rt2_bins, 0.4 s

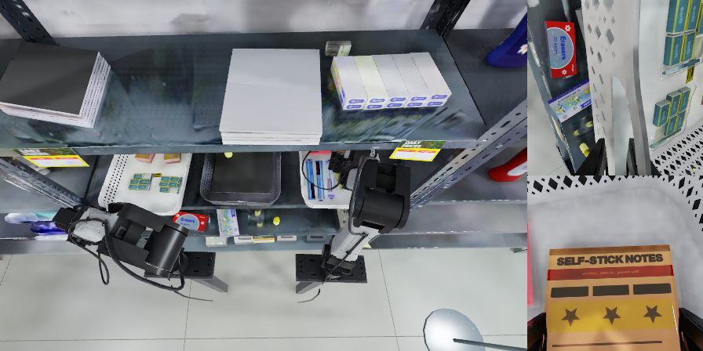R 381 -318 402, 72 -13 -68, -17 -99 0, 79. L 145 379 444, 57 -5 -82, 82 -3 57, 15. Camera -125 -44 1241, 46 3 -89, 3 -100 -2

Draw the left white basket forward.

0 128 128 128 128 128 128 15 128 128 128 128 128 128 220
